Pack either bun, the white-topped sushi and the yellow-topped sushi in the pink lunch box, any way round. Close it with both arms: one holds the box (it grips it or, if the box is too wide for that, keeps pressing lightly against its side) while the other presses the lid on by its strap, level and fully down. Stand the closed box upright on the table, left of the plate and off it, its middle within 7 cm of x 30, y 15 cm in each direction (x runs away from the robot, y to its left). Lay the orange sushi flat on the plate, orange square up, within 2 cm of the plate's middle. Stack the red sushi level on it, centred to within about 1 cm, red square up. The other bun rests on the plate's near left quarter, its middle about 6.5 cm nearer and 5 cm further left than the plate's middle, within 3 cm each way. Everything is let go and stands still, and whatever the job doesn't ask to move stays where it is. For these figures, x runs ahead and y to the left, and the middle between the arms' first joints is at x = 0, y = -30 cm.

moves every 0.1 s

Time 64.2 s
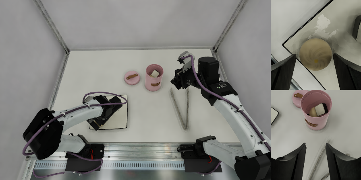C561 R543652356444549567578504562036 L444702315449585516556519581073

L501471500
L503460502
L508462509499496494500
L511469512498493490500
L515481517496490484500
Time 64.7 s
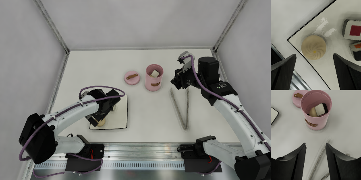C561 R543652356444549567578504562036 L445691318453587515552514584073

L522489520495489479500
L528493524494489476500
L533495529495489473500
L537496532496489472494
L537495532498489472494
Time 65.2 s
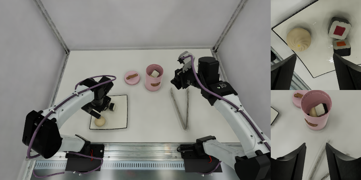C561 R543652356444549567578504562036 L449688327474596503538508592071

L533495526499493477495
L531494524500494479500
L528494522500495481500
L526494523501495482500
L523494522501495484500
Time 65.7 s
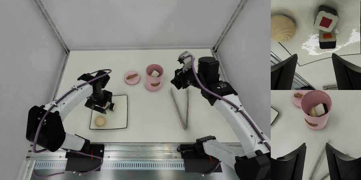C561 R543652356444549567578504562036 L455688332493600499530504595068

L521494519501496487500
L519496517501496487500
L517499516502495487500
L515502515502494486500
L514505513501494486500
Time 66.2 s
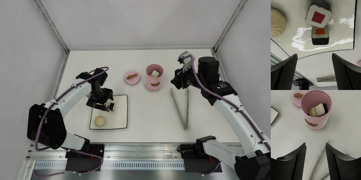C561 R543652356444549567578504562036 L457688336503600499526500597068

L512506509500495489500
L511505506500497492500
L511503505500498494500
L510502505500499495500
L508502504499499496500
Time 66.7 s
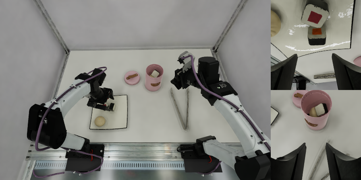C561 R543652356444549567578504562036 L458689337508600500524498597068

L508502503499499496500
L507502503499499497500
L505501502
L503500502
hold
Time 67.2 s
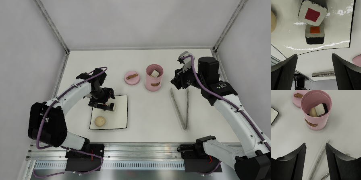C561 R543652356444549567578504562036 L459689338511599499522498597068

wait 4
L499505501
L499511502500502500500
L499518502
L499523501499503501500
L498525500
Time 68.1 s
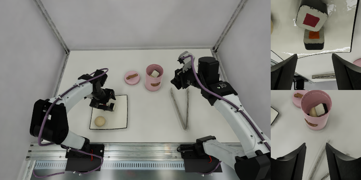C561 R543652356444549567578504562036 L460694338511599498522500597068

L499523502
L499521501
L498519501
L498513501
L498508501
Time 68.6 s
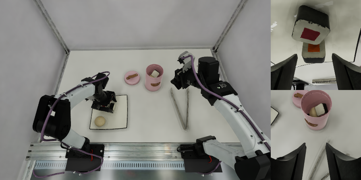C561 R543652356444549567578504562036 L460700339511599497523500597068

L498504500
L498503499
L497503498
L497503497
L497502498500501500460
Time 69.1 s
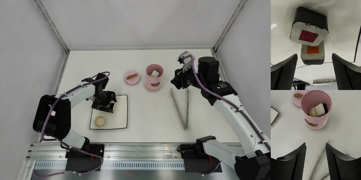C561 R543652356444549567578504562036 L460701339511599498525499597063

L498501499500500500460
L499500500500500500462
L500497500500500500481
L500496500500500500481
L500497500500499500481
L500489501
L500481501
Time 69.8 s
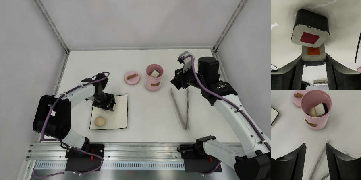C561 R543652356444549567578504562036 L459701338511599497525500597039

L500474501
L501467504
L502469507503499499490
L502475506503499499490
L501483503
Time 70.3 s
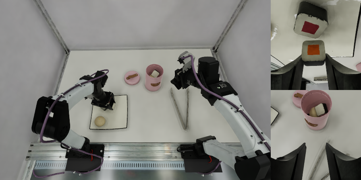C561 R543652356444549567578504562036 L459697338511599496525501597039

L501486502
L501486504
L501486505503499499490
L502487506504499499490
L501490505503499499490
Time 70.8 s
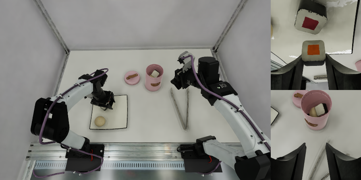C561 R543652356444549567578504562036 L459694338511599497525500597039

L501496502
hold
hold
hold
L499502499503502506490
L498503498506505512490
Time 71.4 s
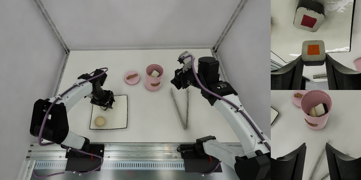C561 R543652356444549567578504562036 L459693339510599499525498597039

L496503496509508518490
L496503495511511521490
L493504495512511523490
L490506495513510525490
L488508494513509526490
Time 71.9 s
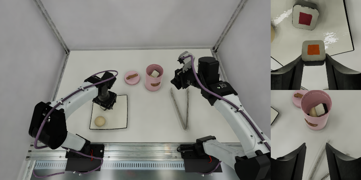C561 R543652356444549567578504562036 L461692337490599512539493592039

L486509493512509527490
L485508494513509527490
L484507495513508527490
L484507495514509527490
L483506495514509528490
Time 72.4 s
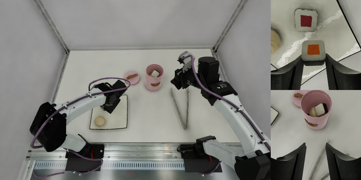C561 R543652356444549567578504562036 L461694335468590529552492585039

L482506495514509529490
L482506496514509529490
L481508496513509530490
L481508496513509530490
L481511497512508527490
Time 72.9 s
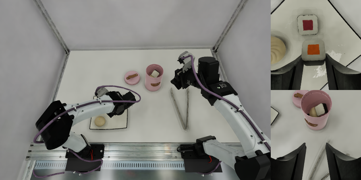C561 R543652356444549567578504562036 L460695332451575545563495577039

L483511498510507523490
L483511499508505518490
L486510500506503514490
L488511500505503511490
L491512500504503509490
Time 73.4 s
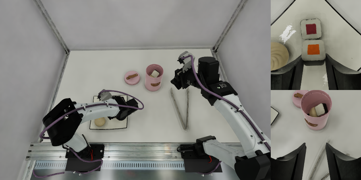C561 R543652356444549567578504562036 L458698332444565550566499575039

L491514499503503508490
L493511499503503508490
L493508499503503507490
L493506499503503507490
L493505499503503507490
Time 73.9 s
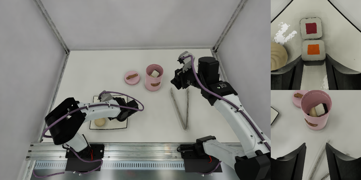C561 R543652356444549567578504562036 L458700332443565551566499575039

L492505499502503507490
L492505499502503507490
L493504499501503507490
L496502500501502505517
L498500501501501502517
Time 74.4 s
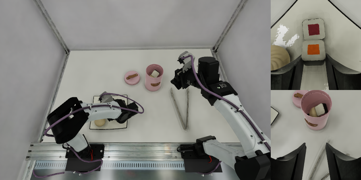C561 R543652356444549567578504562036 L456702331441560553568501574047

L499499501501501501516
hold
hold
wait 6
L500492499
L500483499
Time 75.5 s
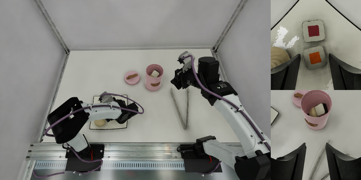C561 R543652356445549567578504562036 L456702332440559554568501573055

L500471499
L501461500499500499500
L500462505495498495512
L496469507492497491512
L488482509486495487508
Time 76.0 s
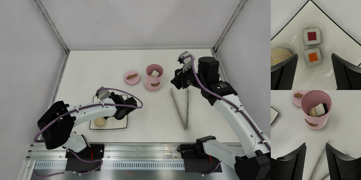C561 R543652356445549567578504562036 L455691333443563553567498574067

L485491510481494483500
L489496513479494479500
L497497515481496477500
L505497513486499480500
L508497511488501481500
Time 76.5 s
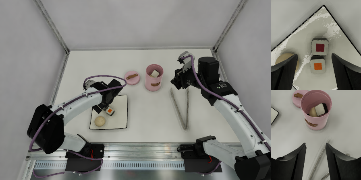C561 R543652356445549567578504562036 L446690337450581531557503582067

L509497510490501481500
L507496512491500481500
L506496512493499484500
L509499510493499485500
L512502509493499485500
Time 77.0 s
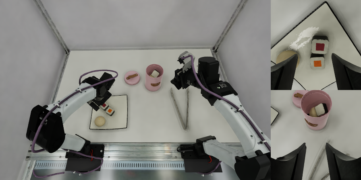C561 R543652356445549567578504562036 L445690338462590521555504583067

L510506509492498484500
L509505508494498486500
L510501509497500489500
L512498509499501492500
L511497510500501494500
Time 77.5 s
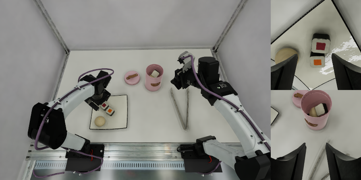C561 R543652356445549567578504562036 L445692338470594513554506584067

L509496510501500494500
L508496510501500495500
L507496509501500496500
L504498506
L502500503
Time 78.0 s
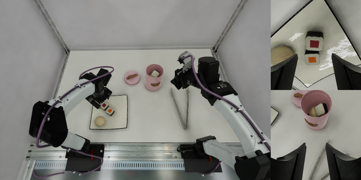C561 R543652356445549567578504562036 L448691340474595514555503584067

hold
hold
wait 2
L499506500500504500500
L499512499500508500500
L499519499500509500500
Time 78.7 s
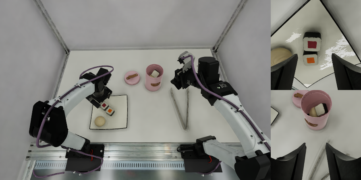C561 R543652356445549567578504562036 L448691342475596516557501582067

L498527495499508501500
L498529493498506501500
L498529495498504501500
L499527496
L499525496
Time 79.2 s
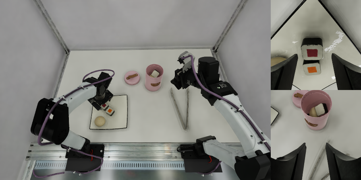C561 R543652356445549567578504562036 L448699341475595517562502579067

L499519495
L499513495
L498509495
L498508493
L497508492
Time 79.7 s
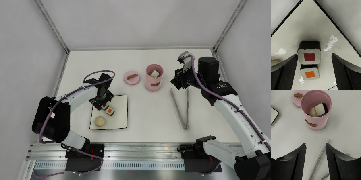C561 R543652356445549567578504562036 L448702342476595518562501578067

L497508491
L497507491497500501460
L498504494498500500460
L499502497499500500464
L500501498500500500479
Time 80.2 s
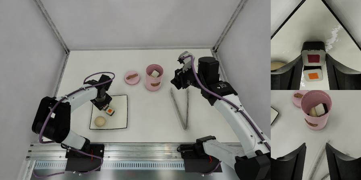C561 R543652356445549567578504562036 L447703340476596516562503578042

L500501498500500500479
L500501498500500500479
L500496499
L500491499
L500480499
L500468499
L500464500
L502461506503500499490
L503469507504500499490
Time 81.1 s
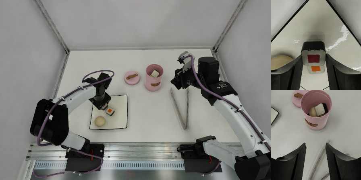C561 R543652356445549567578504562036 L447698339475596514562504578042

L502478505
L502483504
L502484506503500499490
L503484508504500499490
L503484509504500498490
